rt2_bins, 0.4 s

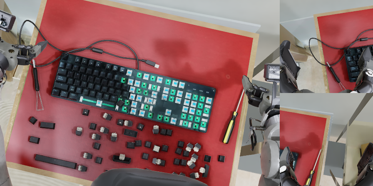R 464 -249 155, 82 12 -57, 15 -99 1, 121. L 452 351 169, 78 -16 -61, -19 -98 1, 109. Camera 194 16 1222, 16 3 -99, 19 -98 0

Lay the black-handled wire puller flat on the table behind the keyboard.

0 128 128 128 128 128 128 0 108 123 97 130 169 167 116
